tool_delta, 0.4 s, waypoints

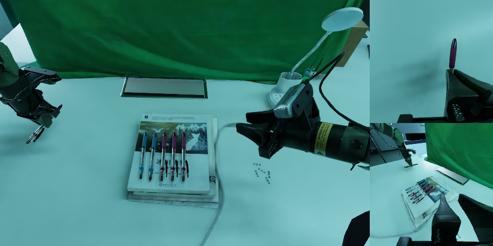R 147 347 329, -71 39 59, 64 1 77, 35. L -357 464 423, 1 99 17, 96 3 -27, 8. Camera 518, 3 73 68, 100 -4 0

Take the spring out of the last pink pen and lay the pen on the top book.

R500500500499502500501 L513546448497511537492
